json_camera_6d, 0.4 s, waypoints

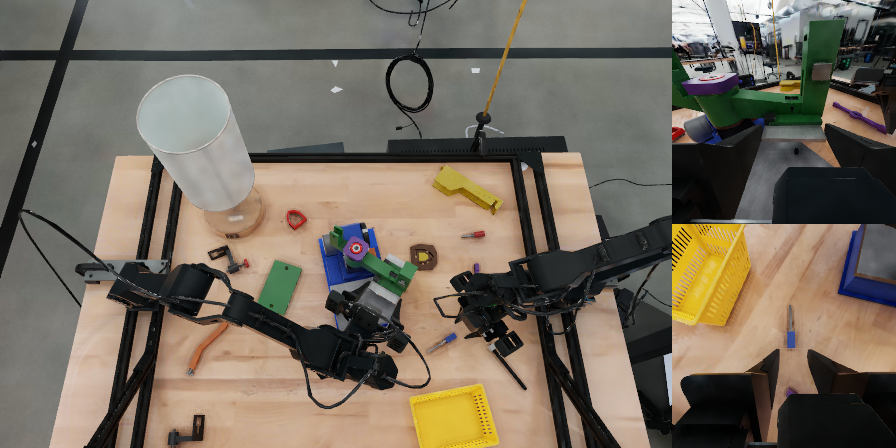R 272 220 989, -40 60 70, -49 -78 39, 30. L 97 148 977, 50 -65 57, 85 49 -19, 68. Camera 1049, -1 -40 -92
{"right": {"position": [0.272, 0.220, 0.989], "rotation": [-0.773, 0.189, -0.605, -0.492, -0.781, 0.385], "gripper": 0.030}, "left": {"position": [0.097, 0.148, 0.977], "rotation": [0.153, -0.580, -0.800, 0.852, 0.488, -0.191], "gripper": 0.068}}

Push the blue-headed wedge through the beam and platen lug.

{"right": {"position": [0.255, 0.246, 1.017], "rotation": [-0.772, 0.202, -0.603, -0.500, -0.778, 0.380], "gripper": 0.029}, "left": {"position": [0.097, 0.148, 0.977], "rotation": [0.153, -0.580, -0.800, 0.852, 0.488, -0.191], "gripper": 0.027}}
